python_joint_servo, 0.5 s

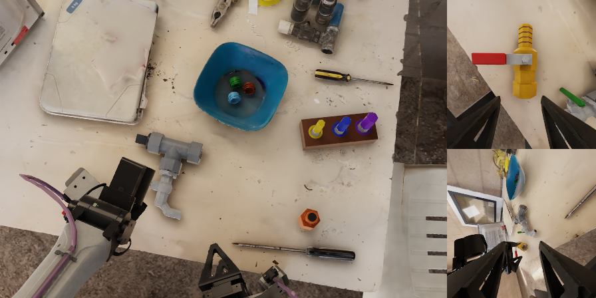R joints 82 69 23 2 50 118, 163 22 132, 82 36 -45, -35 -31 -89, 52. L joints -12 77 36 -44 -18 -70, 211 237 53, 15 28 -95, 85 -52 -2, 60. Camera 142 12 990, 23 4 -97, 17 -99 0
right.servo_j([1.439, 1.206, 0.410, 0.029, 0.872, 2.067])
right.gripper.move(0.052)
left.servo_j([-0.215, 1.339, 0.622, -0.761, -0.311, -1.219])
left.gripper.move(0.060)

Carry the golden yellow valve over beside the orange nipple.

left.servo_j([-0.170, 1.421, 0.568, -0.592, -0.303, -1.163])
left.gripper.move(0.061)
